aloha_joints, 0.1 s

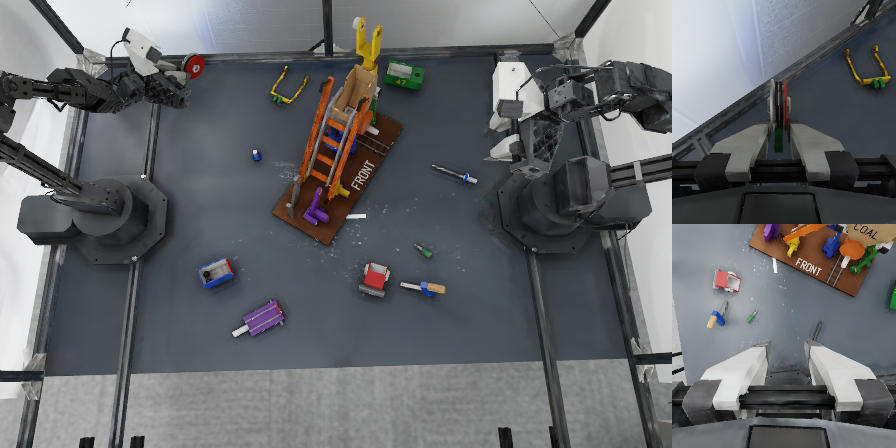R joints -6 -48 33 -2 74 2, 20 -265 299, 5 49 -87, 100 -10 1, 35. L joints 82 -3 62 50 -31 -23, 329 337 86, 67 -50 -55, -62 -78 -4, 16. Camera -319 -13 968, 30 1 -95, -2 -100 -1
[1.428, -0.047, 1.076, 0.869, -0.537, -0.407, 0.25, -0.099, -0.840, 0.581, -0.031, 1.289, 0.042, 0.56]

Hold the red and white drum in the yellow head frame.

[1.304, -0.150, 1.090, 0.870, -0.458, -0.428, 0.00, -0.099, -0.840, 0.581, -0.031, 1.289, 0.042, 0.57]
